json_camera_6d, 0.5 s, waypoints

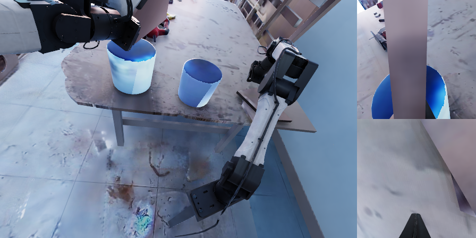R 370 -204 850, -12 22 97, -26 93 -25, 0. L -125 -248 431, 20 -47 86, 80 59 13, 11. Camera 507, 21 -60 -77
{"right": {"position": [0.370, -0.204, 0.850], "rotation": [0.957, 0.285, 0.049, -0.265, 0.932, -0.247], "gripper": 0.000}, "left": {"position": [-0.125, -0.248, 0.431], "rotation": [0.567, -0.659, -0.494, 0.799, 0.586, 0.134], "gripper": 0.011}}

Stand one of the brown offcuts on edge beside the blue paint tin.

{"right": {"position": [0.370, -0.204, 0.850], "rotation": [0.957, 0.284, 0.049, -0.264, 0.932, -0.247], "gripper": 0.000}, "left": {"position": [-0.057, -0.214, 0.491], "rotation": [0.115, -0.904, -0.412, 0.992, 0.127, -0.004], "gripper": 0.000}}
